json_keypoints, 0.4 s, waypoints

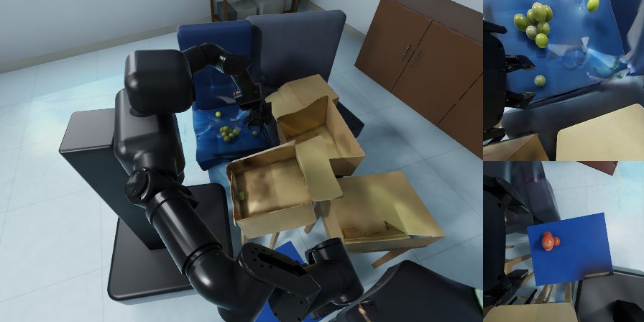R 352 -483 215, 0 0 -100, -3 100 0, 105. L 470 390 65, 6 16 -99, 95 -32 0, 52. Camera 110 -566 1126, 17 57 -80, 96 -28 0
{"right": {"points": [352.3, -483.7, 335.3, 353.4, -545.6, 215.1, 350.3, -421.1, 215.4]}, "left": {"points": [463.2, 371.2, 183.1, 504.1, 378.9, 64.9, 435.9, 401.6, 64.6]}}

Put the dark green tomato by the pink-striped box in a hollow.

{"right": {"points": [352.4, -483.6, 335.3, 353.6, -545.7, 215.1, 350.4, -421.1, 215.4]}, "left": {"points": [464.3, 376.4, 141.7, 505.5, 383.7, 23.5, 436.7, 406.8, 23.2]}}
